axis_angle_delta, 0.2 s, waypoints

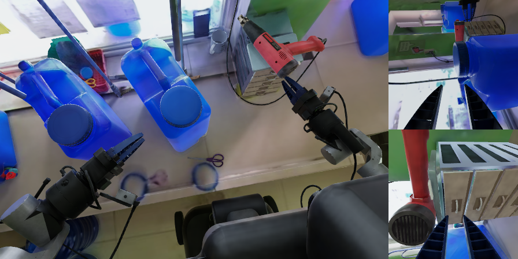R 455 -237 253, 93 33 -14, -14 -5 -99, 24. L 301 267 448, 55 -81 -17, -9 14 -99, 37. Camera 165 149 1022, 23 -4 -97, -19 -98 0

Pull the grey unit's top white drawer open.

right position: 2.2 0.9 -0.4; rotation: 0.92 -0.19 -0.34 0.1; gripper: 2.4
left position: 0.0 0.0 0.0; gripper: 3.8
